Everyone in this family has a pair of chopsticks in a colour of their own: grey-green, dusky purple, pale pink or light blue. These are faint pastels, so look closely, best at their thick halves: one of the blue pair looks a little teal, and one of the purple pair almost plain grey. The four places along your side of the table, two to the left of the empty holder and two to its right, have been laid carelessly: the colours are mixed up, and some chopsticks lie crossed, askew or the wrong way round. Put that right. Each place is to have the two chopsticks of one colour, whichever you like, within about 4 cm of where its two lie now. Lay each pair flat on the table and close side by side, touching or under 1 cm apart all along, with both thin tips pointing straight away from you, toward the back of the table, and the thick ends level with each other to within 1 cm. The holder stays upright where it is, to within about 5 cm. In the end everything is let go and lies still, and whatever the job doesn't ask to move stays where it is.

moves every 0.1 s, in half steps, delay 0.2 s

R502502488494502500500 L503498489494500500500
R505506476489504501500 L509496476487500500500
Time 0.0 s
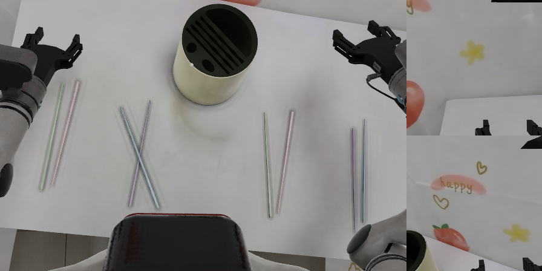C581 R579663322478561576596499529062e579649226 L446687325514555582599501483062e426652206

R512510447478508496500 L519492449474498505496
R517516422467512490500 L528492427460498507500e484500566
R523522396458516487482e557470506 L541486404448498507483e481492620
R525528380450518487482e566460511 L538484386439500515485
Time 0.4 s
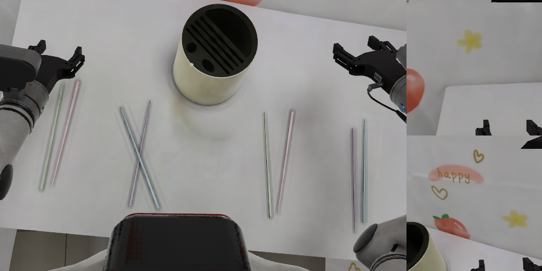C581 R581666312483573567597502523062e584647227 L450687314512571570599498485059e427652215

R532530372445518488472 L549480379436502512474
R530526371447518490481 L560480376435502508481e483412681
R528524373448516493481e605412469 L560480378437502508481e429360673
R536524365444516492490 L523478375434502518490e459364644
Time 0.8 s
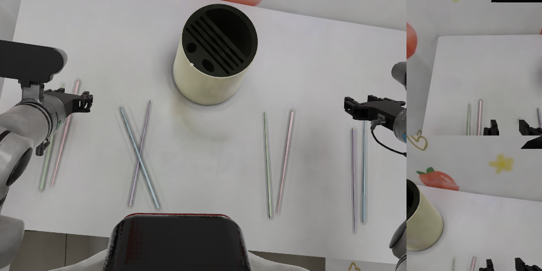C581 R584673286495593535600503506029e596638228 L462685289508595531599496488029e428644243

R533522376447518495494 L510474397443502516494e505406593
R528522387452516498500 L518478426460504509500
R521520415464512502500e527464473 L516490455475500505500
R515516438475510501500e520472475 L512496474487502500500e501478517
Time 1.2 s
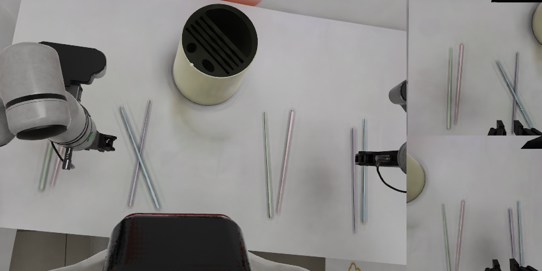C581 R590678259499600498600501493019e609625224 L466681268499600491599500490019e424627263

R510508467487506500500 L505498491e485472514
R504504487 L497498503
R501502496
Re510482495 Le496490505
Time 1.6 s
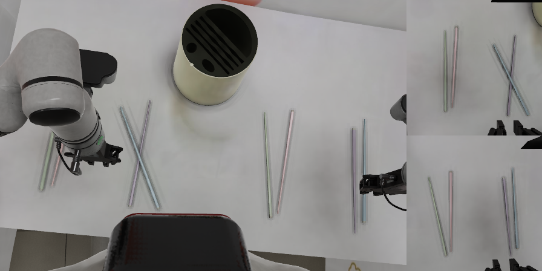C581 R591681251498599486599500489019e612621220 L468681265499599486599500489019e425624266

Re509482497 Le496490505
R504500501
hold
hold
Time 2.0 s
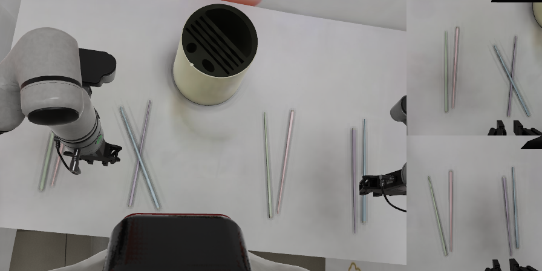C581 R591681251498599486599501489019e613619219 L467681265499599486599500489019e424623266

hold
hold
R491508503 L492506506
R484514506 L485512514502500501500
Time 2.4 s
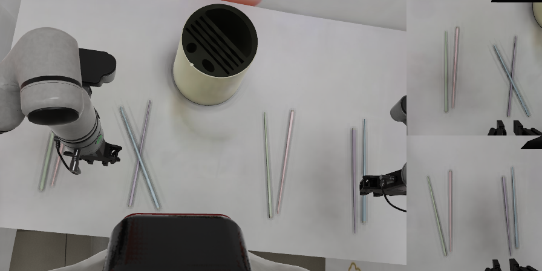C581 R591681251498599486599500489019e613619220 L467681265499599486599500489019e423622266

R461534513504494499500e498502508 L465526533504498501500e452478492
R442550518508492500500e494508513 L448536547506498500500e436472485
R426564524510490501500 L426546567508494500500
R410578529510490501500 L417558575508494500500
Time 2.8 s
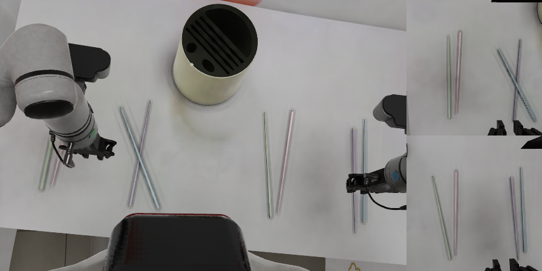C581 R584688253499599489600500492019e611623222 L462686271499599488599500487019e417621264

R398582532510488501500 L412562578510494501500
R398582532510486501500e445556536 L412562576510496501500
R412578530510488503500e449548522 L418560571508496500500
R425572526510492503500 L426560566508496500500
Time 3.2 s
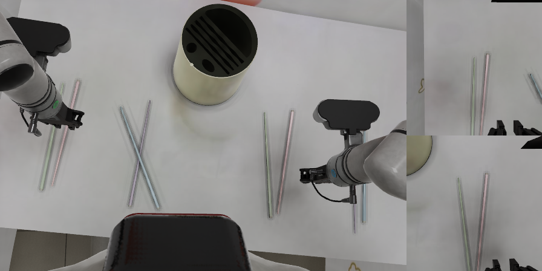C581 R566705258500600495600500499019e603632227 L445698287499600495599500489019e407620258

R447556516506494502500 L446550548506496500500
R464542510 L461542532
R484524506 L485528516
R491510502 L497516503
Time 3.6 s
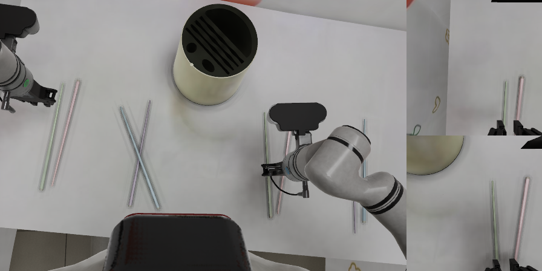C581 R555717262500600499600500504019e595639229 L432709298499600499600501491019e404621255

R498504501 L504508499
L502504499
hold
hold
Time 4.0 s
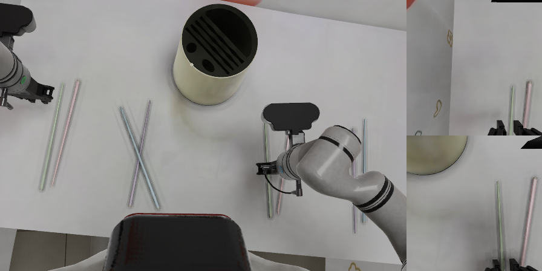C581 R554718262499600499600501504019e594640229 L432710299500600499600500491019e405622255

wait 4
R502506499
R502510499
R505512497500500500500
R503512497
R503512497
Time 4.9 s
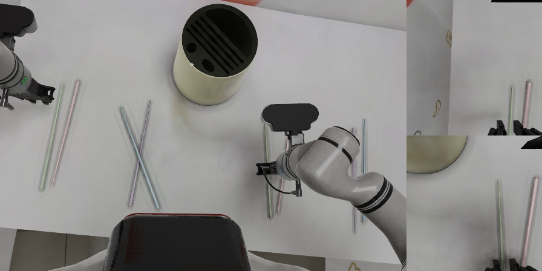C581 R554720262499600499600501504019e594640228 L432711299500600499600500491019e405622255

R501512498
R498512499
R500512500
R501508498
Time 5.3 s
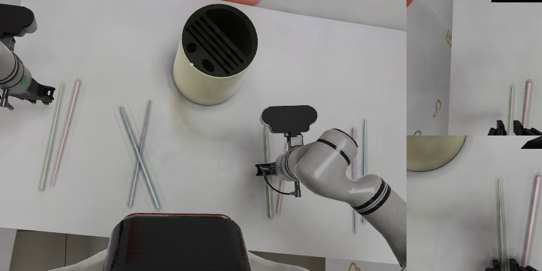C581 R555723262499600499600501504019e594641227 L432711299500600499600500491019e405622255

R501506498
R500504500
R500504500
R501506498
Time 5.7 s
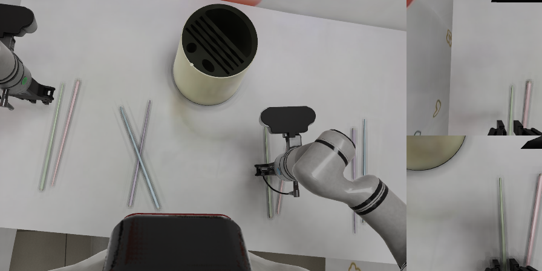C581 R555724262499600499600501504019e593641227 L432711299500600499600500491019e405622255

R501506498
R501506498
R498506499
R501506498
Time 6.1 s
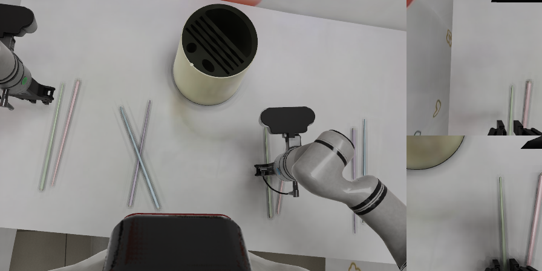C581 R555725262499600500600501504019e593641227 L432711299500600499600500491019e405622255

R501506498
R500500500
hold
R500498500
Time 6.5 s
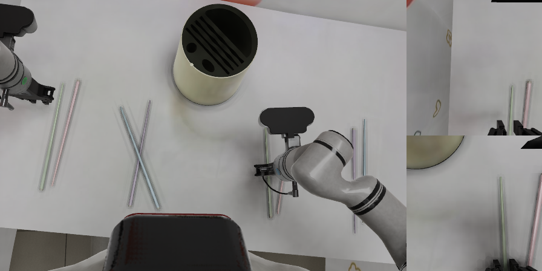C581 R555725262499600499600501505018e593641227 L432711299500600499600500491019e405622255

R500496500
hold
R502500501
R502504501
R502502499501500498482
R502500499501500498482
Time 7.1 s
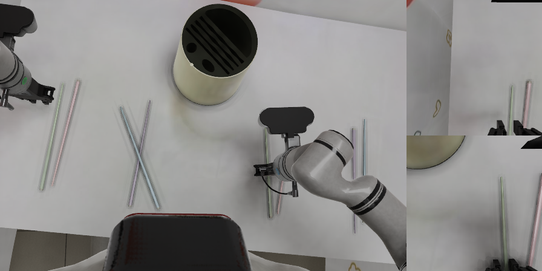C581 R554725262499600499600501504018e593641227 L432711299500600499600500491019e405622255

R500500500500500500492
R500500500500500500495
R500500500500500500495
R500500500500500500495
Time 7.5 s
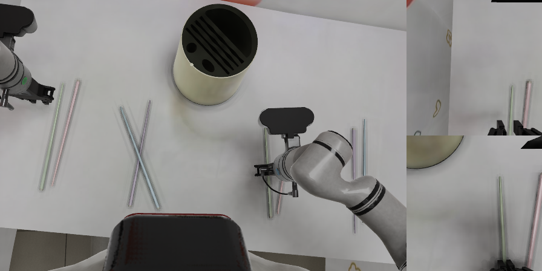C581 R555726262500600500600500505005e593641227 L432711299500600499600500491019e405622255

R498492499
R498484499
R494470498
R493458496
R469466484500502500495
R449478474500504500495
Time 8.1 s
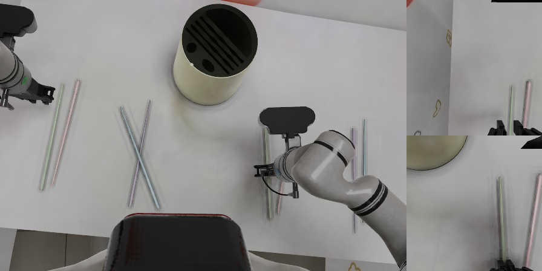C581 R553720261500600500600500504005e592642228 L432711299500600499600500491019e405622255

R416490468500504500495
R398496470500506500495
R382498483501504502495
R384498499501504502495
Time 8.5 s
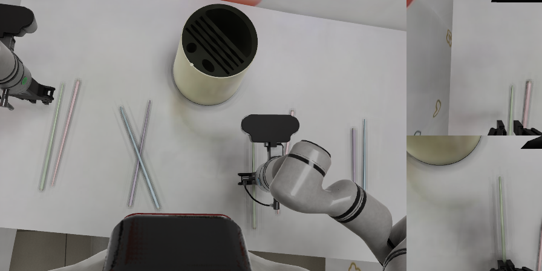C581 R539717255501600499600499499005e582646232 L432711299500600499600500491019e405622255

R379498520501504502495
R381498535502506501495e399490564
R393506545501506502495e421472575
R407512547
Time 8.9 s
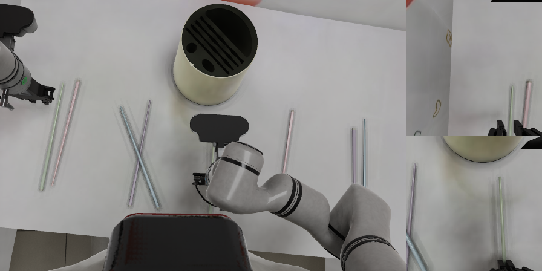C581 R516718258501600500600499492005e563648240 L432711299500600499600500491019e405622255

R439518538502500501495
R457520525e473470542
R481520513e489478530
R495520509
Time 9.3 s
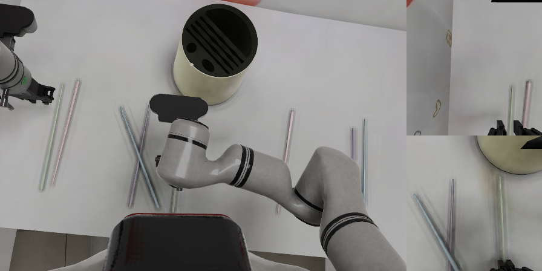C581 R501722265500600499600500491005e553643251 L432711299500600499600500491019e405622255

R503518503
R502512501
R500506500e505480525
Re505474533
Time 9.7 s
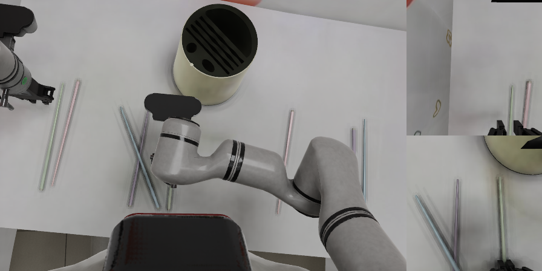C581 R501725266500600500600500492005e552640254 L432711299500600499600500491019e405622255

R505500510
R505500506
R503500503
hold
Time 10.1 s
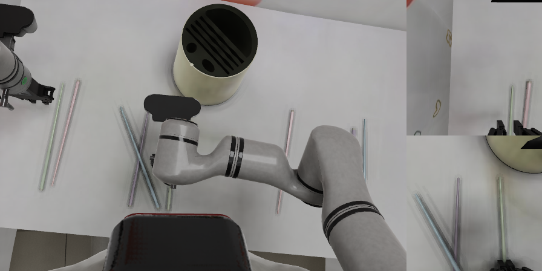C581 R501725266499600500600501492005e552638257 L432711299500600499600500491019e405622255

hold
R502498501
R500496500
R500490500500502500514
R500486500500502500508e503474526
R495478496500496500505e498466533
R492470500502490501500
